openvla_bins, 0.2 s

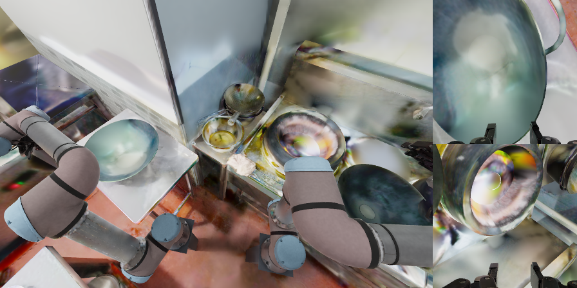R 729 19 660, -2 -37 93, -64 -71 -29, 38. L -784 -7 898, 36 14 92, -80 56 23, 38. Camera 1027, 0 -56 -83

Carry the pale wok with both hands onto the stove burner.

128 128 128 128 128 128 110 120 130 148 135 145 139 112
